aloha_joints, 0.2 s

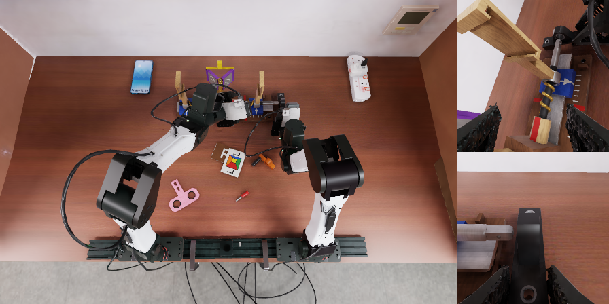R joints 9 123 41 60 7 2, 477 -198 40, 92 1 -38, 2 -100 1, 26. L joints -25 110 68 10 21 54, 454 -28 154, 57 -66 -49, -78 -24 -58, 51. Camera 38 5 903, 31 0 -95, 0 -100 0
[-0.445, 1.913, 1.185, 0.172, 0.368, 0.945, 0.57, 0.150, 2.151, 0.713, 1.045, 0.123, 0.039, 0.29]

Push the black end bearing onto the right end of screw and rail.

[-0.445, 1.913, 1.185, 0.172, 0.368, 0.945, 0.59, 0.159, 2.154, 0.712, 1.048, 0.130, 0.042, 0.00]
